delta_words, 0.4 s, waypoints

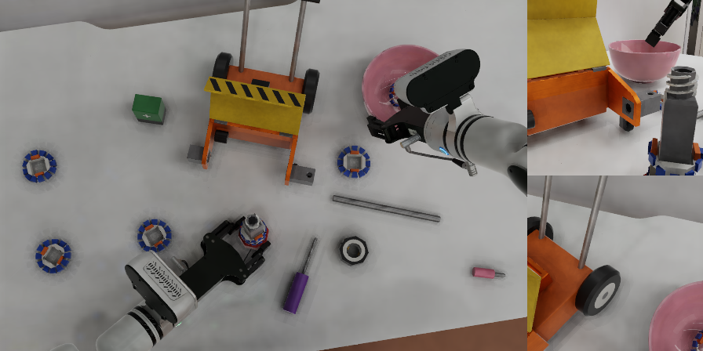R 187 869 321, -30 84 46, 85 2 53, 48. L -22 959 153, 66 39 64, 70 -1 -72, 46. Camera 975, 0 97 25, 100 0 0

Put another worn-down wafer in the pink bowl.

R left 93 down 4 near 125 tipaway 5 ccw 20 tipleft 5 L right 0 tipaway 0 close 45
